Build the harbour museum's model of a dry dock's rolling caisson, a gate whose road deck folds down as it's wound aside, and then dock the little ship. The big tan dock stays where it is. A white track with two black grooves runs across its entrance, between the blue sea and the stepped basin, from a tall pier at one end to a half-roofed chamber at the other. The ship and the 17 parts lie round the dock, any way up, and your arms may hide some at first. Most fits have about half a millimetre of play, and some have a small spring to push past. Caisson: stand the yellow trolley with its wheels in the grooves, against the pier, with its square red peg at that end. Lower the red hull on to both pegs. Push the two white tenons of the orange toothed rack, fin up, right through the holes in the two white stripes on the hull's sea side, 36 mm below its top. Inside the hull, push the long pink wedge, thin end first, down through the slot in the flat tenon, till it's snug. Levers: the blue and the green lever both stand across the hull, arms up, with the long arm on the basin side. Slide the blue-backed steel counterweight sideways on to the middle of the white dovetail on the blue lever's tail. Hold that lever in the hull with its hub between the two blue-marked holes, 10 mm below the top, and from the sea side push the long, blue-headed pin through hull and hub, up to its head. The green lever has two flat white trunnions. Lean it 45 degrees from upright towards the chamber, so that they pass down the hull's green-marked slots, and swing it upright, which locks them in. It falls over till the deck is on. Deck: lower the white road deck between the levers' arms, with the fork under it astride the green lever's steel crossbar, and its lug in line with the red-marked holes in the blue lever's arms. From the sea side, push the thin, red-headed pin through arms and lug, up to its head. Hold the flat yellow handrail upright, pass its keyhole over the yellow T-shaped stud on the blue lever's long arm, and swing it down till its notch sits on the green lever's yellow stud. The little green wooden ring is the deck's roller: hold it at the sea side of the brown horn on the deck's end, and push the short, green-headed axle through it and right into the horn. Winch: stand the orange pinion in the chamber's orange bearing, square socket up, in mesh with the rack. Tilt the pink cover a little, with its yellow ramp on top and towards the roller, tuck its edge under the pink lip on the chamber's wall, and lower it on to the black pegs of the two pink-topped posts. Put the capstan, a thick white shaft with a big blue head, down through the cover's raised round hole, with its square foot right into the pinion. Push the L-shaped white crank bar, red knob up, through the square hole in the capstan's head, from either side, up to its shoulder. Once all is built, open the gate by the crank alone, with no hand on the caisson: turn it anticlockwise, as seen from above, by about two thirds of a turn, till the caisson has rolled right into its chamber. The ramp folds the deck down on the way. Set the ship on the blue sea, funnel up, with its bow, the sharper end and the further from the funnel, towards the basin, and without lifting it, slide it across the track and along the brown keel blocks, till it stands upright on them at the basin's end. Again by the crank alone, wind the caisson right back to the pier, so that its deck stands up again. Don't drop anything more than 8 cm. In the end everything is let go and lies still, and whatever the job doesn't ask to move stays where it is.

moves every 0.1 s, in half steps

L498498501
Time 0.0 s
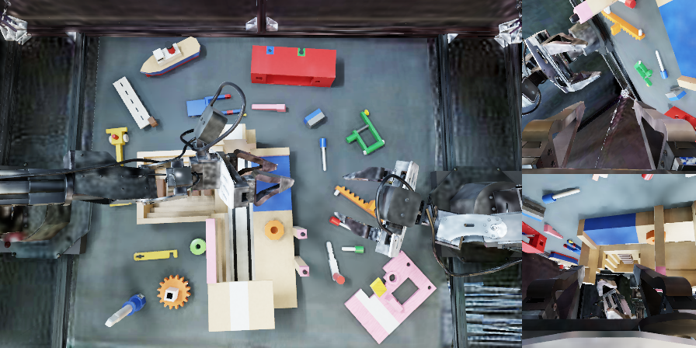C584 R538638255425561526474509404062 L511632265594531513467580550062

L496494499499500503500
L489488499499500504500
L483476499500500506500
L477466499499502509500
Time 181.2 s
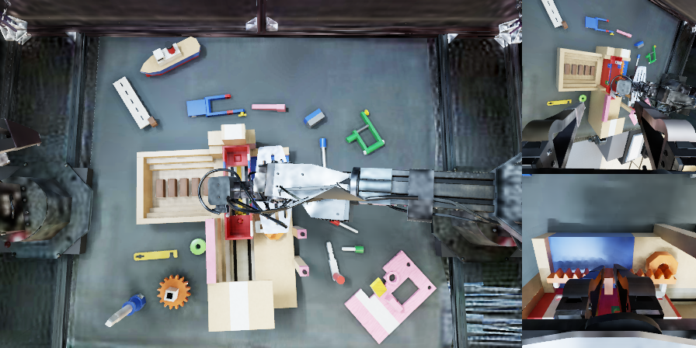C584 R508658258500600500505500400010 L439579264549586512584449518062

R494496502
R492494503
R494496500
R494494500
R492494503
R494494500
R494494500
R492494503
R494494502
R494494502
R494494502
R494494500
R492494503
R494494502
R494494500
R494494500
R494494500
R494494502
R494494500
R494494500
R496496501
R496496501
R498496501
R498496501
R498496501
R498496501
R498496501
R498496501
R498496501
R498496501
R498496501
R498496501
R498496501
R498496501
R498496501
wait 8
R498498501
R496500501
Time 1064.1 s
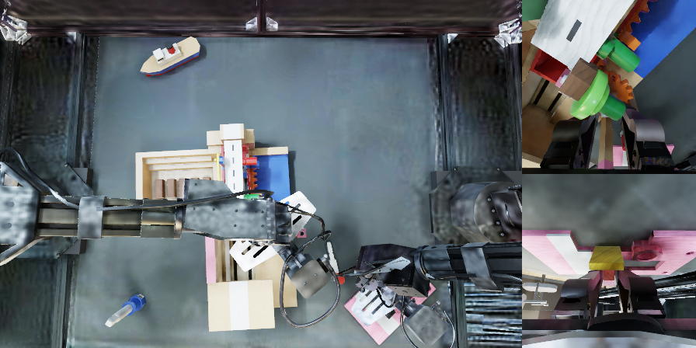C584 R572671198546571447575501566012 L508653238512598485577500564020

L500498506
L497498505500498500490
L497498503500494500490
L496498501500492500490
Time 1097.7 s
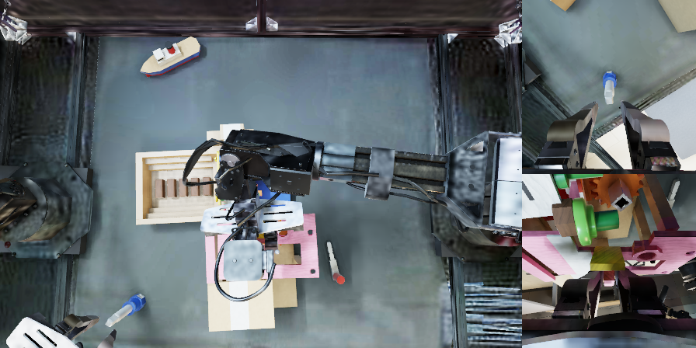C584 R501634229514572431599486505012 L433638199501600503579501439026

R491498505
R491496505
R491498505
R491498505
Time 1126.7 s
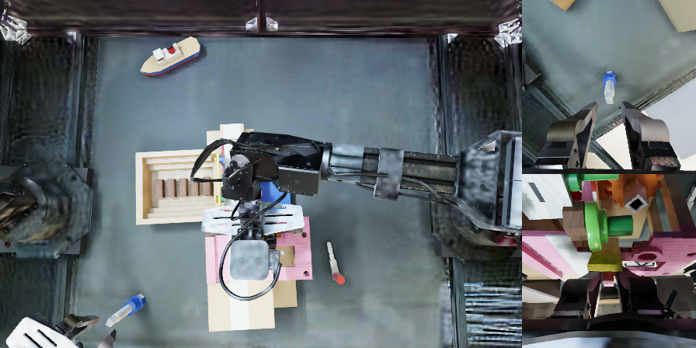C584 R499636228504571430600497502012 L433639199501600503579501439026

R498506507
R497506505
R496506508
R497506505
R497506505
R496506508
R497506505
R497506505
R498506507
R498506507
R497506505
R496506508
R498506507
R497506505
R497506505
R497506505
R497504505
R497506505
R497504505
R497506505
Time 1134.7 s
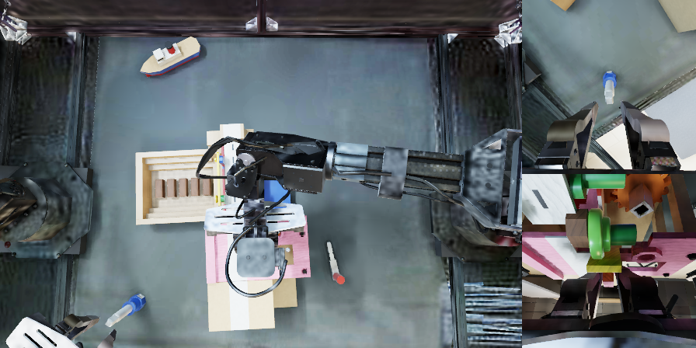C584 R499637229500570429600502502017 L433639199501600503579501439026

R500502500500500500507
hold
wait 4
L502510499
L501522502
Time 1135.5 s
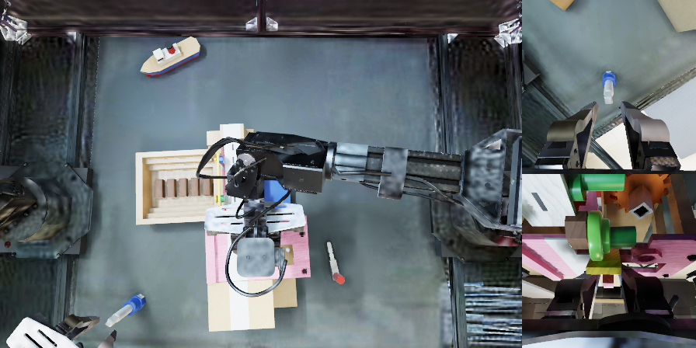C584 R499638229500570429600502502021 L433639199501600502579501439026

L499530503
L499530504
L499526504
L499522504
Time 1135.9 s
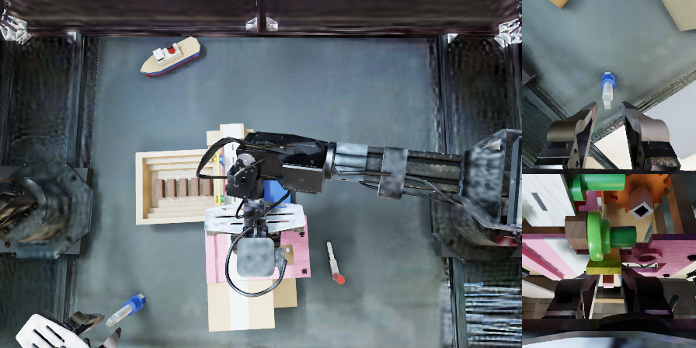C584 R499638228500570429600502502021 L433643199501600502579500439026

L497522505
L497518505
L497516505
L499514504
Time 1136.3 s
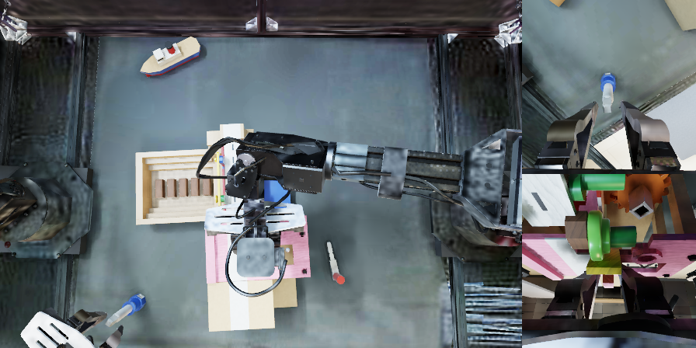C584 R499638228500570429600502502021 L433645199501600502579500439026

L497514505
L497512505
L499510504
L499508504
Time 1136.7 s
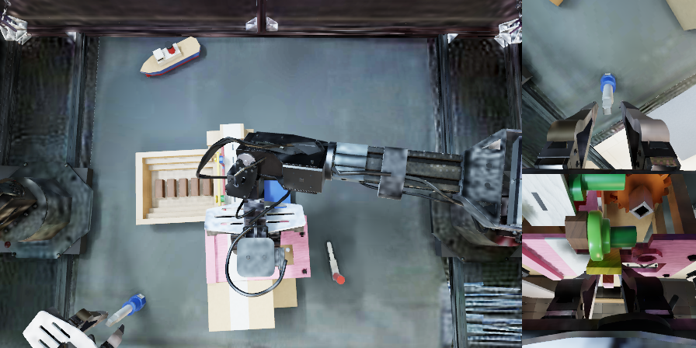C584 R499638228500570429600502502021 L433646199501600502579500438026

L497508505
L497506505
L497506505
L499506504
L499506504
L499506504
L499506504
L499506504
L499504504
L499504504
L499504504
L499504504
L499504504
L499504503
L499504503
hold
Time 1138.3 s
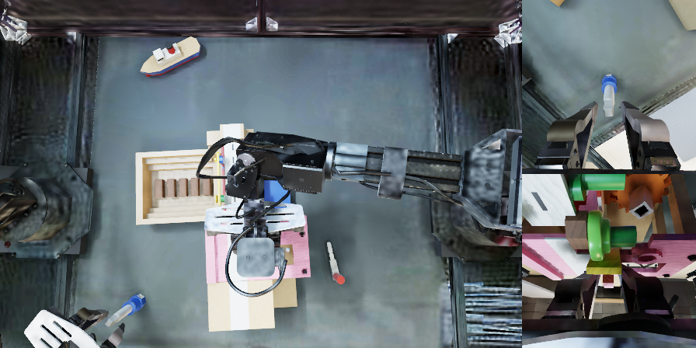C584 R499638228500570429600502502021 L433646199501600503579501438026

hold
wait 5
L500500500500498500474
L500500500500498500474
L500500500500500500488
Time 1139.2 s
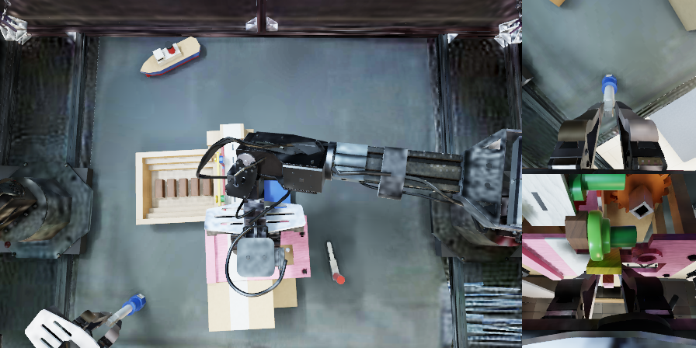C584 R499638228500570429600502502021 L433647199501600503579501438011

L500500500500500500490
L500500500500500500490
L500500500500498500490
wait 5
L500482500
L500466500
L503450497
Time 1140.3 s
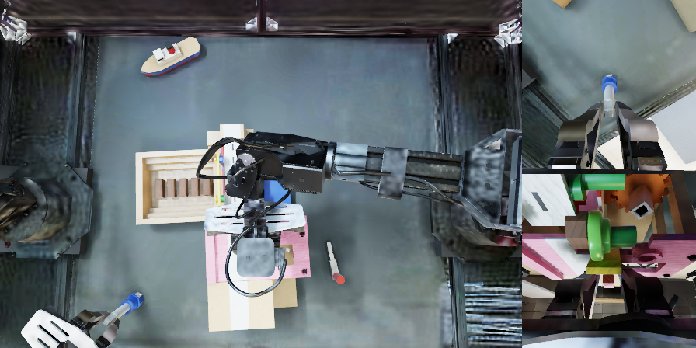C584 R499638228500570429600502502021 L433645200500600505579503439011

L506440494
L525454500504504492490
L540472506510506486490
L563488513516510480490
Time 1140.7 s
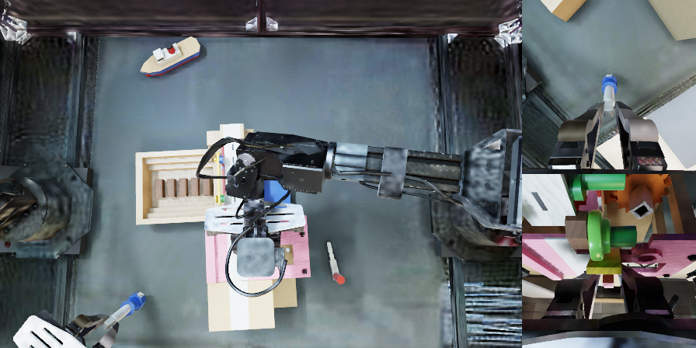C584 R499638228500570429600502502021 L437639201504599509578502437011

L577498516523514475490
L585494507521518470490
L585486497518524466490
L568468469508530468490
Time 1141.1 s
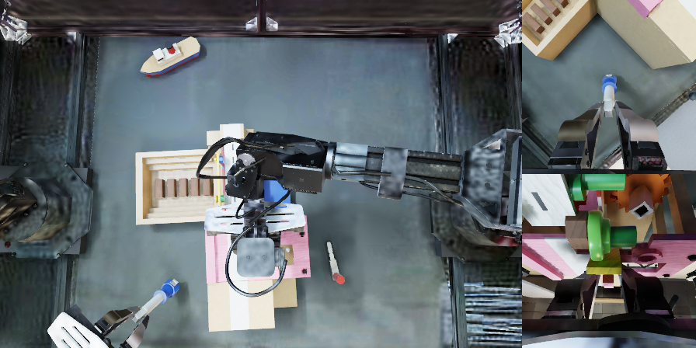C584 R499638228500570429600502502021 L449640204519596520573500432011

L549452446500534468490
L524442427490536472490
L507434422484534476490
L500440437484526482490
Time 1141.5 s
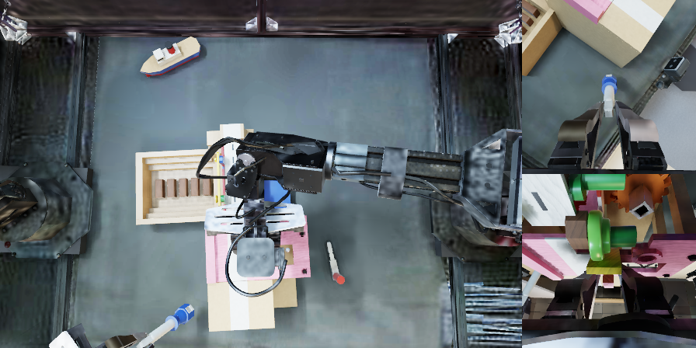C584 R499638228500570429600502502021 L454632194538592512558487419011

L499432441485528480490
L501424441485532475490
L501436451489526479490
L508432460494526475490
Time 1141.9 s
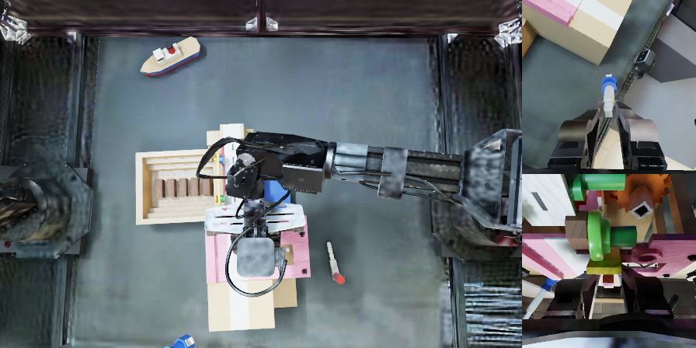C584 R499638228500570429600502502021 L454624187548588501544477413011

L518428465499528471490
L528422471505530465490
L533426480511528463490
L537432492517524463490
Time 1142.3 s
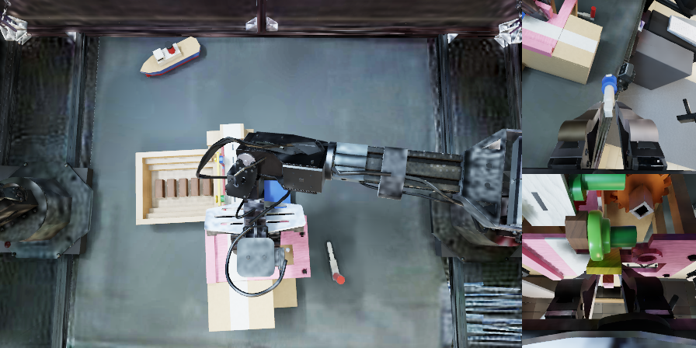C584 R499638228500570429600502502021 L458615185563578498526477406011

L539434495520522464490
L538438500524520465490
L537444504526518466490
R499490511 L534450506529516467490
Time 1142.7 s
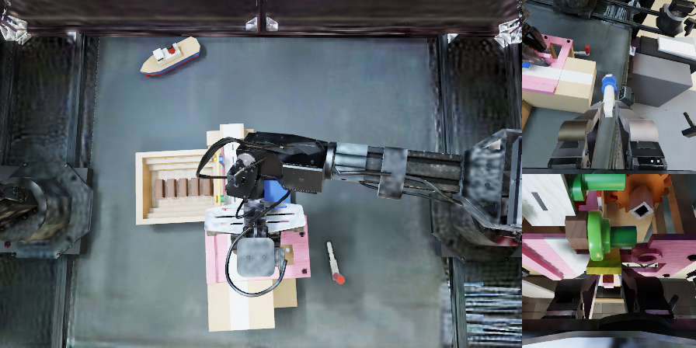C584 R499638228500570429600502502021 L466607187577564502513488402011

R501480521 L533458510532514468490
R501470527 L531466511537514471490
R499470536 L530472513539512472490
R503468527505498503500 L526478514540510474490
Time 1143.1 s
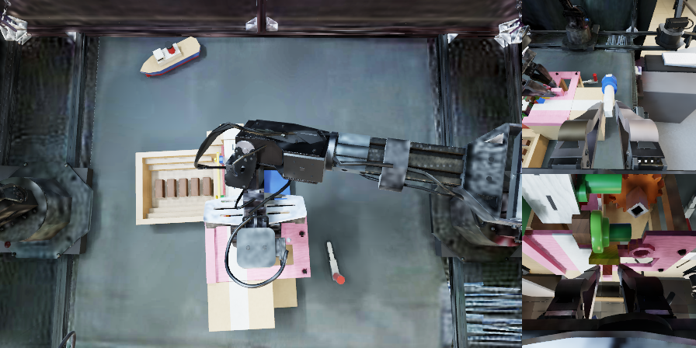C584 R499634232501570429600502503021 L471603190586550509507507400011

R510470516508494504500 L526480514540508474490
R515468501512488504500 L523488520541504478490
R521464493515482508500 L523494524544502479490
R531458485518476509500 L518500528542500482490
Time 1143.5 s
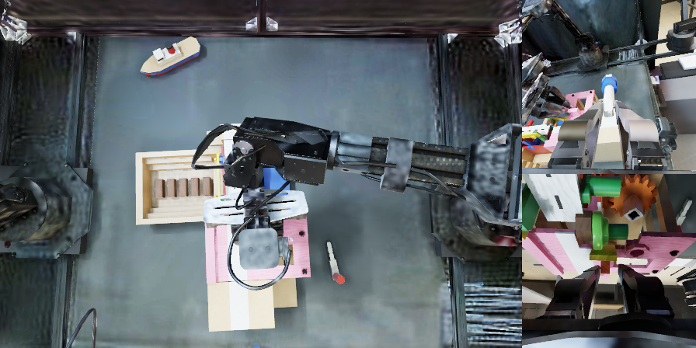C584 R500634234503574433600502507022 L475603193591538516506526404011

R538452481518474511500 L517504530539498485490
R540448476516474509500 L513504525532498487490
R534454476513478508500 L509502520524498490490
R525474487512484504500 L508500516520498491490
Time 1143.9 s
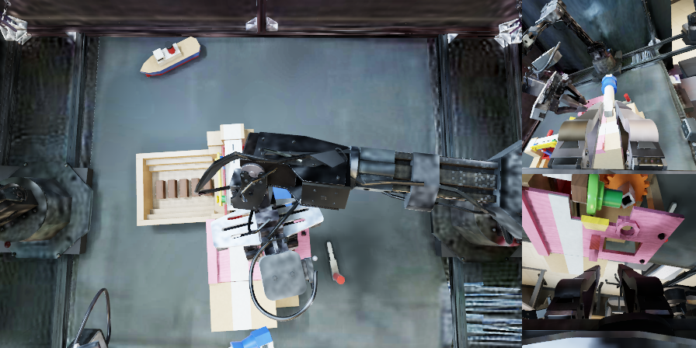C584 R505627230509580441597506522022 L477605198593527524510544411011

R521478493512488504500 L507498515518498492490
R517478494510488505500 L507498515516498492490
R516480492508488506500 L506498513515500493490
R516478490508488506500 L504498511515500493490
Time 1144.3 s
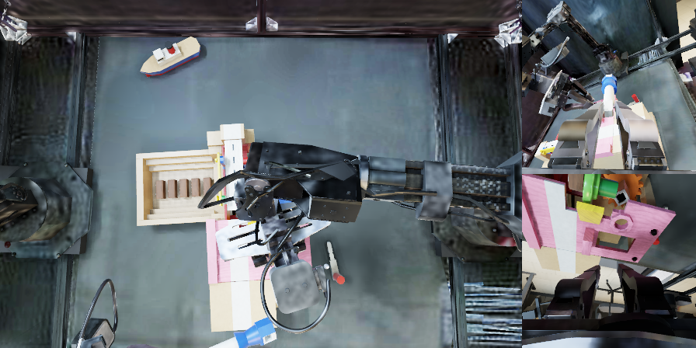C584 R508626230512583446596506529022 L478607200593523527512551415011

R515480493508490506500 L504498511513498494490
R511484494506494504500 L502494506509500495490
R508486497 L501490504505500496490
R506490498 L501490502
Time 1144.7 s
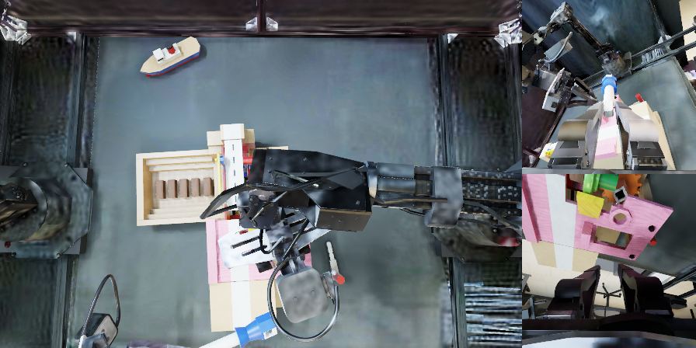C584 R509625229512585448595506532022 L478607201594521528513554417011

R506490498 L501490502
R506490498 L501490502
R504490499 L501490502
R506492498 L501492502
R506492498 L501494502
R504490499 L500496500
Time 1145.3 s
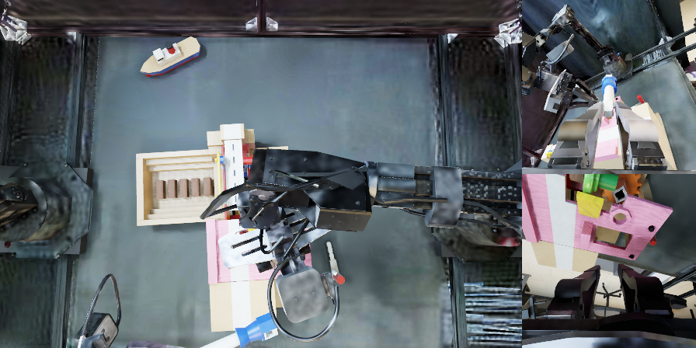C584 R509624229512585448595506532022 L478607201594520529514554417011

R506492498 L500496500
R506492498
R504492499
R506492498
R506492498
R504490499
R506492498
R506492498
R521478493512486504500 L503506509515500495490
R536462488522474509500 L506514523530498490490
R547450484527468512500 L506524530540498489490
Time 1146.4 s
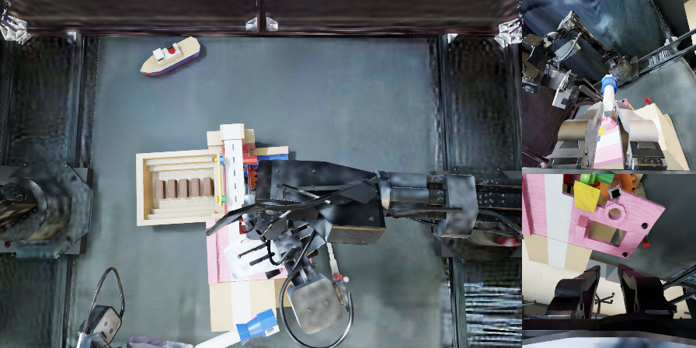C584 R512622228514589456591506541022 L479607203594512530517562424011

R550446485530466513500 L508528531543498490490
R550444492532468513500 L506528525543500490490
R549444496532468513500 L503528522545502489490
R551440500532468513500 L499528517544504487490
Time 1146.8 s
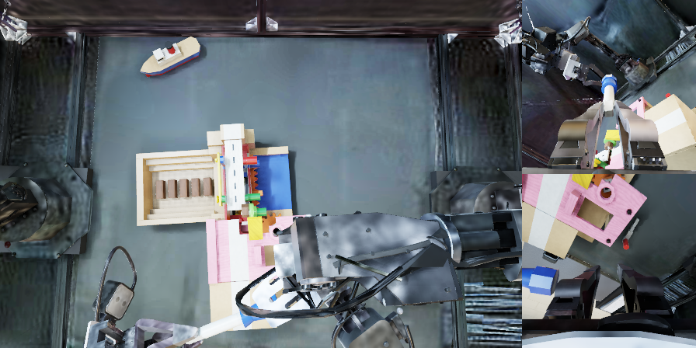C584 R519614226515595473582504557022 L480610207595499532521577439011

R552438504532468514500 L496528514544506487490
R551434506533470516500 L495530510542508488490
R549434509533472516500 L494530506543510490490
R542444511534472514500 L489532504541514490490
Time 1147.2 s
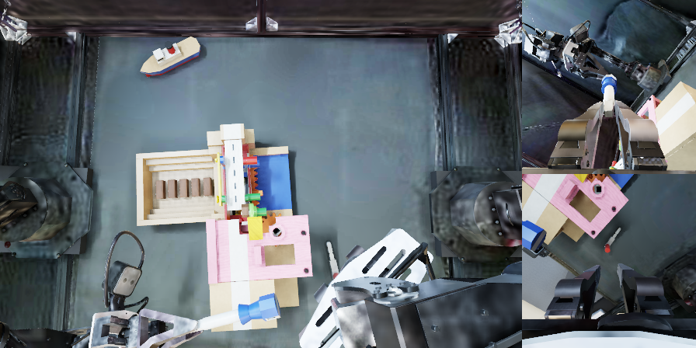C584 R529603227509600496568497574022 L479614209596482523526589462011

R533454510537474515500 L485536501541516490490
R513472508537474515500 L482538496540516493490
R499486504535474516500 L480538496538518494490
R479508501535474516500 L479538494532518496490
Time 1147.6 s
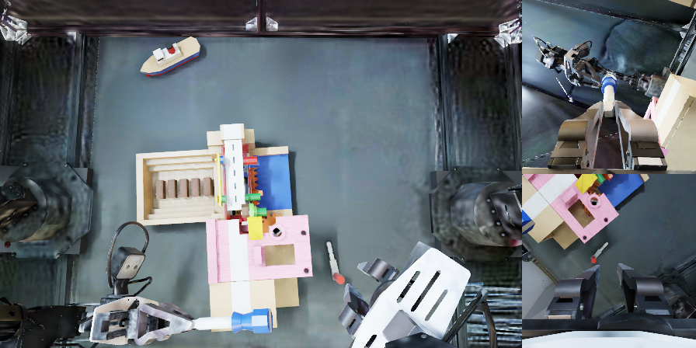C584 R531598227500599514557489581022 L476618208596473509528593478011

R465522495535472516500 L477538495528516497490
R454530490536470513500 L478536497525516500490
R449538486535470511500 L478534497522514501490
R449538481535470511500 L482530502517512501490
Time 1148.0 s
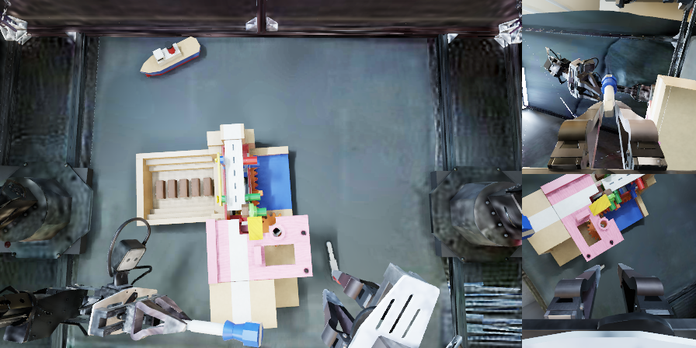C584 R523601225484593532542477588022 L473623205595470493529595490011

R451536479534468512500 L484526501513510502490
R454532475534466512500 L487524504509506503490
R454528471534466512500 L491520505507504502490
R457526466534466512500 L494516508
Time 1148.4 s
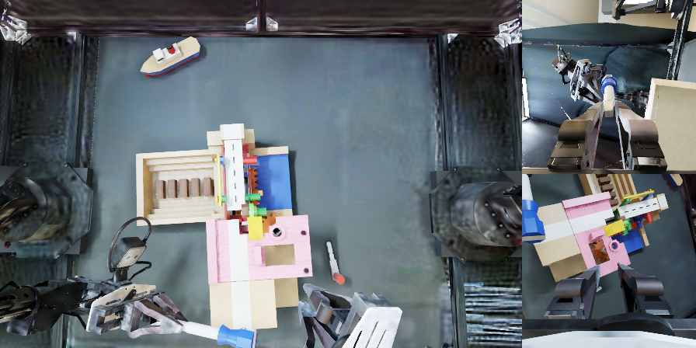C584 R516605220471586542529466590022 L471625204595470487529595493011

R459524465534464512500 L497512509
R461520460533462510500 L497512509
R464520457533462510500 L497510511
R468518454531464511500 L497510511
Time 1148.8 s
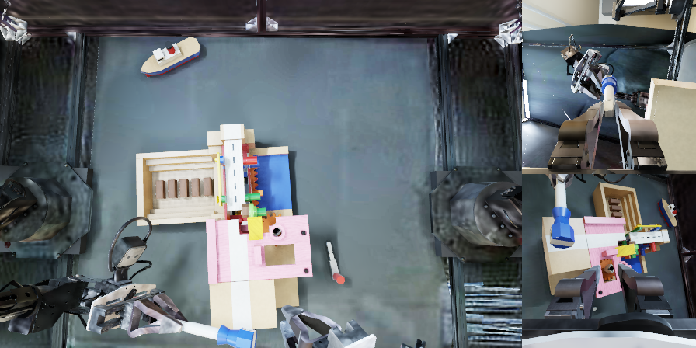C584 R510608213455576547513453588022 L471626204594470486529595494011

R471516453531464511500 L497510511
R481512468523476505500 L497510509
R484512472520480504500 L499510511
R485510475521480506500 L499510511
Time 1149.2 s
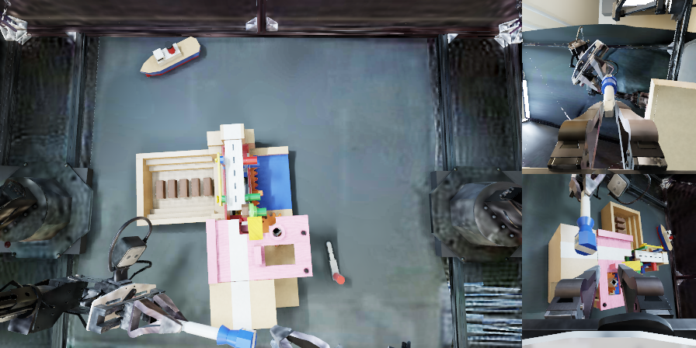C584 R506610206444568547501443582022 L471626204594470486529595494011

R486508477518482504500 L497510509
R490508476516482503500 L497510509
R491506480514484504500 L497510509
R492508482514484504500 L497508509
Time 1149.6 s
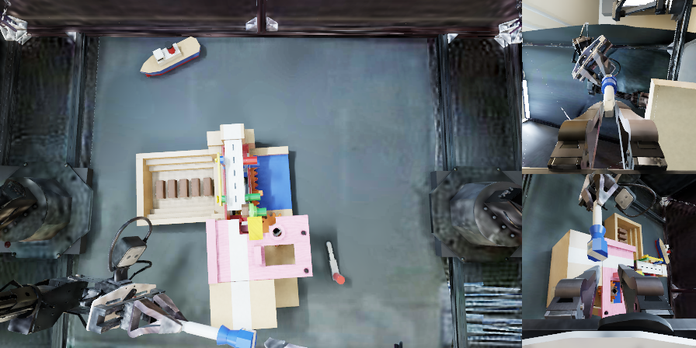C584 R504611202438564545495439579022 L471626204594470486529595494011

R494506487513488502500 L499510509
R496506487513490502500 L499510509
R496506487513490502500 L497510509
R495506485511490503500 L497510511
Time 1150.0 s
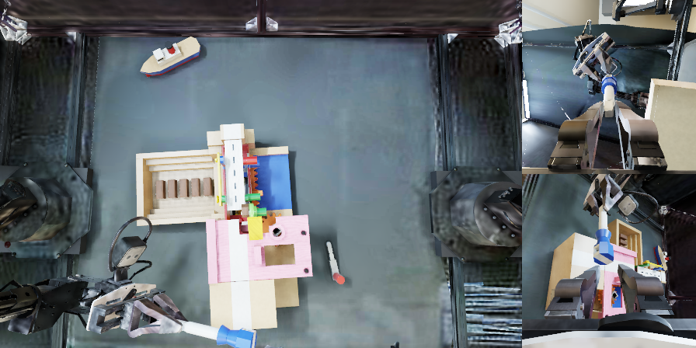C584 R504611199435562544492437577022 L471626204594470486529595494011

R496506487511490503500 L497510509
R494506489511490503500 L497510509
R496504495511492501500 L497510509
R497504497509494501500 L499510509
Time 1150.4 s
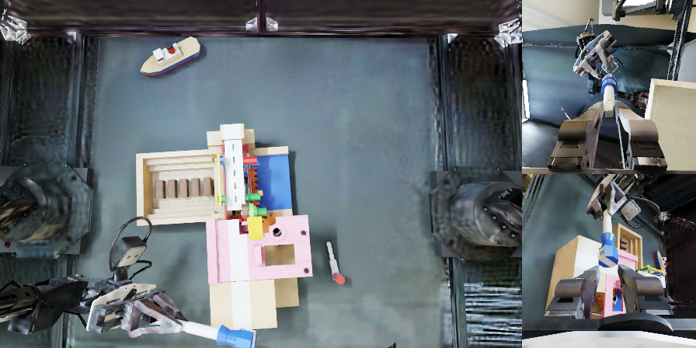C584 R503612198433560543490435575022 L471626204594470486529595494011

R497504499508496499500 L499510509
R499504498508496499500 L499508509
R500502500507498502500 L499506509
R499502498507498502500 L498506507
R498502501507498502500 L498506507
R497502499506498500500 L498506507
R498502501506498500500 L498506507
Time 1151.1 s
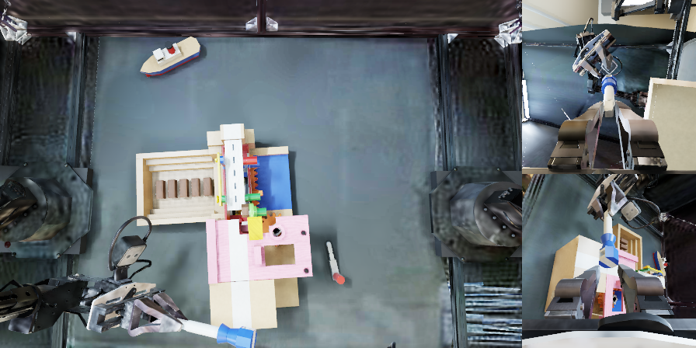C584 R503612198433560544490435575022 L471626204595470486529596494011

R500502500506498500500 L498506507
R497500499507496502500 L498506507
R498500501507496502500 L498506507
R498498501507498502500 L500506506
R498500501506498500500 L498506507
R498502501506498500500 L498506507
R498500501504498501500 L500506506
R498500501505498503500 L500506506
R496500501507498502500 L500506506
R497498499507496502500 L498506507
R497498499507496502500 L500506506
R497500499507496502500 L500506506
R498500501506498500500 L500506506
R498500501504498501500 L500506506
R498500501504498501500 L498506507
R497498499507496502500 L498506507
R497500499507496502500 L500506506
R496498501507498502500 L500506506
R498500501507498502500 L500506506
R498498501507498502500 L498506507
R498500501504498501500 L500506506
R498500501506498500500 L500506506
R498500501507498502500 L500506506
R496498501505498503500 L498506507
R496500499505496503500 L498508507
R497500499507496502500 L498508507
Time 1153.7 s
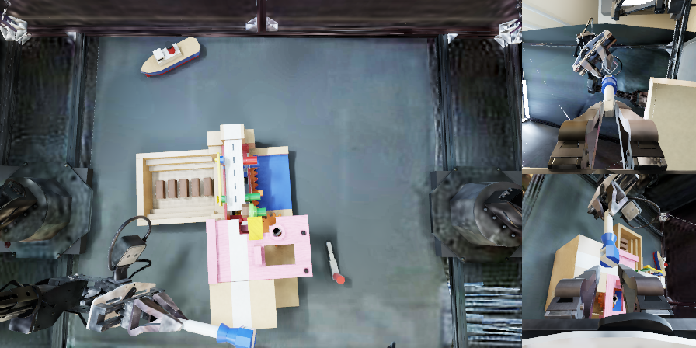C584 R503612198433560544490434575022 L471626205595470486529595494011

R498500501507498502500 L497508505
R499500503506498500500 L497508505
R498500501506498500500 L497508505
R498500501506498500500 L497506505
R498498501505498503500 L497506505
R497498499505496503500 L497506505
R498500501507498502500 L497506505
R498500501507498502500 L497506505
R498500501507498502500 L497506505
L497506505
R498500501504498501500 L497506505
L497506505
R498500501504498501500 L497506505
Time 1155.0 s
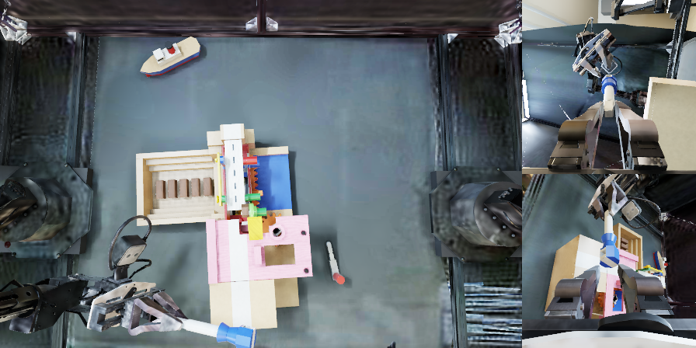C584 R503612198433560544490434575022 L471626205595470487529596494011

R496498501507498502500 L497506505
R497498499507498502500 L497506505
R496498501505498503500 L497506505
R498498501505498503500 L497506505
R498500501507498502500 L499504503
R498500501507498502500
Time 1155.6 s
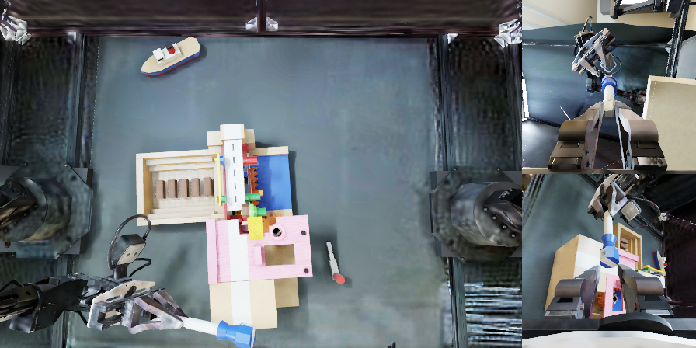C584 R503612198433560544490434575022 L471627205595471487529596494011

R497500499505496503500
R497500499505496503500
hold
hold
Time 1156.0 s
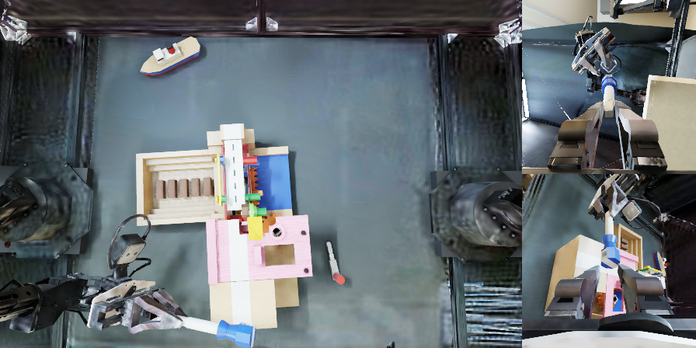C584 R503613198433560544490434574022 L471627205595471487529596495011

R500498500506498500500
hold
L503500501
hold
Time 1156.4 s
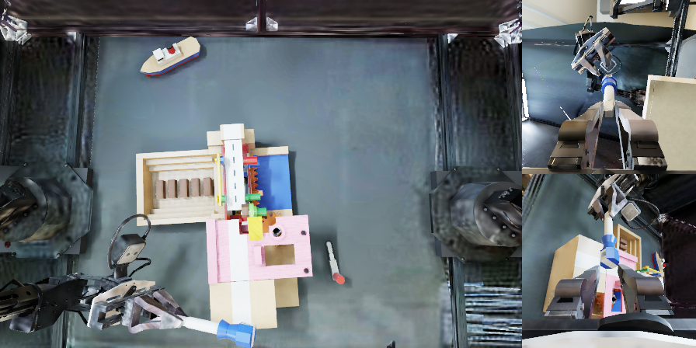C584 R503612198433559544489433574022 L471627205595471487528596495011

hold
hold
hold
hold
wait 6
